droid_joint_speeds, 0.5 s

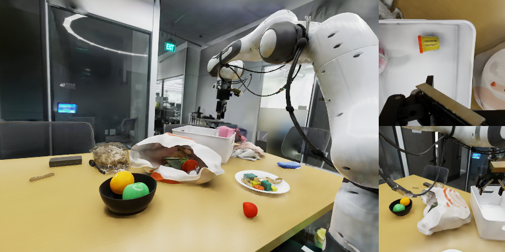R joints -20 24 -20 -78 8 103 -56, 567 -395 260, 2 -1 -100, -28 96 -1, 88. Camera 94 477 339, 62 -77 -13, -77 -63 8

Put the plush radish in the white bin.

[0.23, -0.27, 0.03, -0.44, -0.13, 0.20, 0.44, 0.00]
